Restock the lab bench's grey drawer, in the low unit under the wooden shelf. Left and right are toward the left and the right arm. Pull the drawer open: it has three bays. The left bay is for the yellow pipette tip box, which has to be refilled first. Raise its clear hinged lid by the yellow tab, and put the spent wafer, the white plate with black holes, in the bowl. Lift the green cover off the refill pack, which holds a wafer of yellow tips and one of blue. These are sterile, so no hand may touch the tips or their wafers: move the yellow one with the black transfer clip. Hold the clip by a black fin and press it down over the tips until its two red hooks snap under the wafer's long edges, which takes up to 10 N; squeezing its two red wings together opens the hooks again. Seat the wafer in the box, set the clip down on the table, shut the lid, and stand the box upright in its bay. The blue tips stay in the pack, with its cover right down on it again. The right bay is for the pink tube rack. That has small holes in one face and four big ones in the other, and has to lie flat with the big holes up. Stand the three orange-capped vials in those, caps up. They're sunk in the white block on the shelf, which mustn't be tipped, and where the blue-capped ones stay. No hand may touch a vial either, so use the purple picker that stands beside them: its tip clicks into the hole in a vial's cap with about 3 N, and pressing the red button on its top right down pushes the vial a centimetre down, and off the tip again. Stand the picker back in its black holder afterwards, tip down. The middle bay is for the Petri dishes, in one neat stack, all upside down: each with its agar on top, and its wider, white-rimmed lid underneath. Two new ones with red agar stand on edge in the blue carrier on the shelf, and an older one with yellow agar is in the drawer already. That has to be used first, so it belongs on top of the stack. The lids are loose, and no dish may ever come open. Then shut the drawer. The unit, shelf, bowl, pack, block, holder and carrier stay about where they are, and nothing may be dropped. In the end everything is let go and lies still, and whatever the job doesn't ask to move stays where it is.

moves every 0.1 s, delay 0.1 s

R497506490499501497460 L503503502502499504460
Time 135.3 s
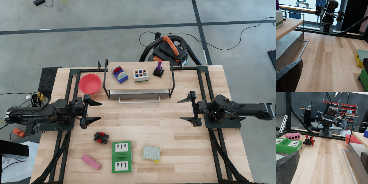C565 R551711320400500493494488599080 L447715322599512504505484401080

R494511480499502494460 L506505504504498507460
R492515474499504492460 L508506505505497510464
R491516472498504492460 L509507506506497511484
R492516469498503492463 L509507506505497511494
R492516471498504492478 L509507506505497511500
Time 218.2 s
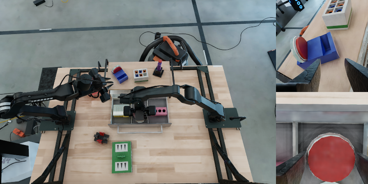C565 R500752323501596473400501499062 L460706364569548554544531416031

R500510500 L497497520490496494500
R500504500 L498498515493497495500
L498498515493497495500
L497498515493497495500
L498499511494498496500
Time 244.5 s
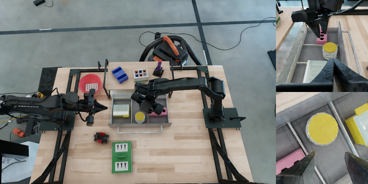C565 R505733331466593484417478551039 L456708323591541506507499400000

R507491513494517509500
R508491513494516509500
R509489514494516509500
R510488516494516509500
R511487518493517509500
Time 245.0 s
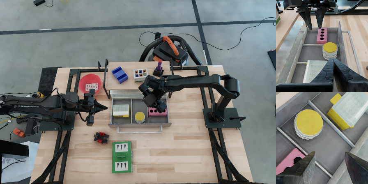C565 R509728338448585488439473574039 L456708323591541506507499400000

R512486520493517509500
R513485520494516509500
R514484522494516508500
R516482524494517509500
R517480526494517509500
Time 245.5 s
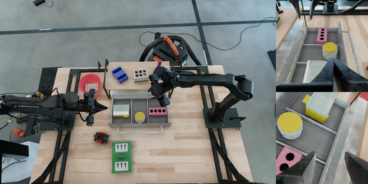C565 R515721348434575497467475591039 L456708323591541506507499400000

R518480528494516509500
R519479529494516509500
R519479529494517509500
R520479529493517508500
R519479528493516509500
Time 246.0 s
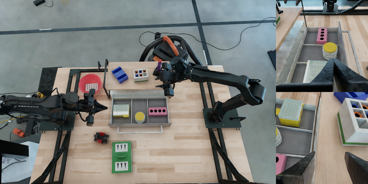C565 R524710362424564511499482598039 L456708323591541506507499400000

R519477529494516509500
R519478529494517509500
R520478529495517509500
R519478529495516509500
R514483522496512507500
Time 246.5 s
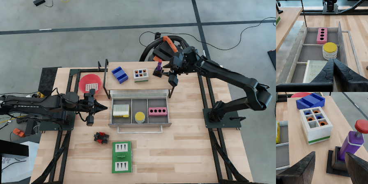C565 R534700377421554528530494595039 L456708323591541506507499400000

R511487516496509505500
R506493508498504503500
R502497503
hold
hold
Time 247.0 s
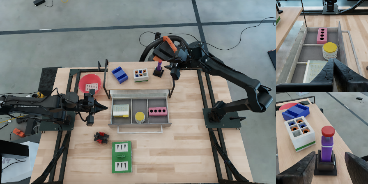C565 R537695382421550535540500592039 L456708323591541506507499400000

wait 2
R491507503 L511498502
R483515506 L522498504
R482517508 L531497506
R484514507 L535498504
R486510506 L533497505
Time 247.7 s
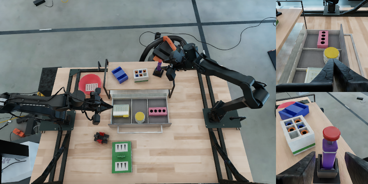C565 R531701385421550534539500592039 L467708325591542506508499400000

R490507504 L534496505
R494505503 L535498505
R495504502 L535497505
R497502502500500500462 L535497506500500499500
R499501501500500500462 L536497506
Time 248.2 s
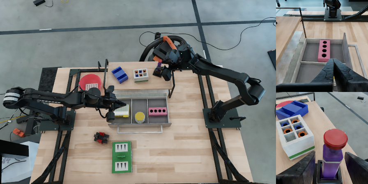C565 R528703386421551534539500592032 L483707327591542506508499400000

R500500501500500500474 L533497505
R500500500500500500481 L528497504
R500500500500500500481 L525499504
R500500500500500500481 L514499502
L505501500
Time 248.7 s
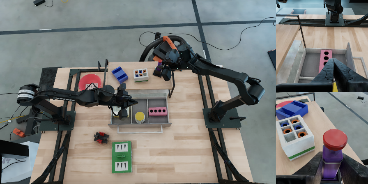C565 R528703386421551534539500592020 L497706330591541506508499400000

L500500500
hold
R500489500
R500478500
R500467500
R500463499
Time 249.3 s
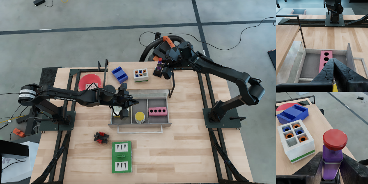C565 R528698386421551534539500592020 L498706330591542506508499400000

R500476500
R487485497
R473487494
R477488494
R477494495
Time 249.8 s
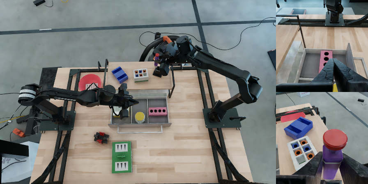C565 R520687384421550534539499592020 L498706330591542506507499400000

R470497494
R467496493
R473499495
R477503495
R487509498
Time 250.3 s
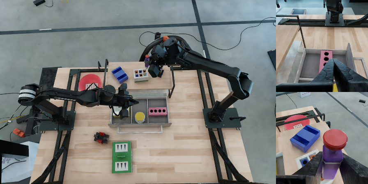C565 R507687382421551534539499592020 L498706330591542506507499400000

R495513499
R500514501
R500514500
R500513500
R500512500
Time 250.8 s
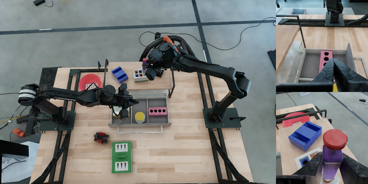C565 R506694382421551534539499592020 L498706330591542506507499400000

R500506500
hold
R500493500
R500483500
R500475500
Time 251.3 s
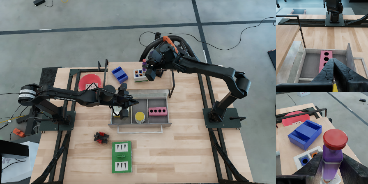C565 R506694382421551534539499592020 L498706330591542506507499400000

R500477499
R500480499
R500484500
R500490500
R500491500
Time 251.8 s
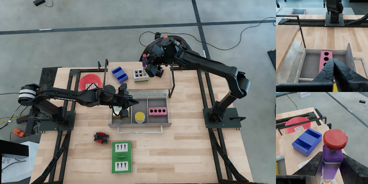C565 R506684381421551534539499592020 L498706330591542506507499400000

R500492500
R500492500
R500493500
R500493500
R500494500
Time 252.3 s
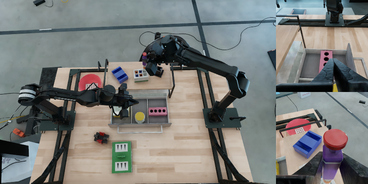C565 R506681381421551534539499592020 L498706330591542506507499400000

R500495500
R499495500
R500496500
R500498500
hold
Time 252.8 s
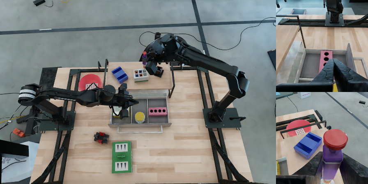C565 R506679381421551534539499592020 L498706330591542506507499400000

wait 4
R502496487500498501490
R505492476500496501490
R506500467500495500490
R507509467500494500490
R506515465499494499490
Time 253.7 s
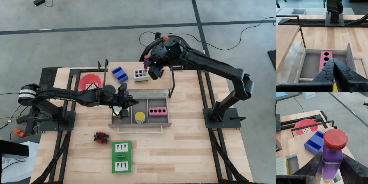C565 R508678372419550530534499594020 L498706330591542506507499400000

R506518469500495500490
R505521471500495500490
R505526473500495500490
R504516482500496500490
R503517482500496500490
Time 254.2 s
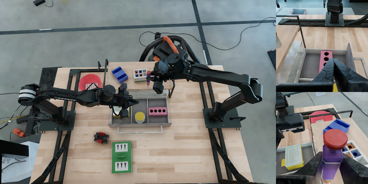C565 R510688357417551522525500597020 L498706330591542506507499400000

R504521479500496500490
R504527473500495500490
R503518482
R503518483500498500490
R505522480500497500490
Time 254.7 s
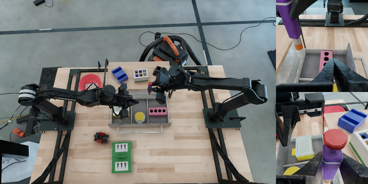C565 R512698346415550516519500598020 L498706330591542506507499400000

R505528474500495500490
R503518483500496500490
R503519484500497500490
R504522480500497500490
R504525479500496500490
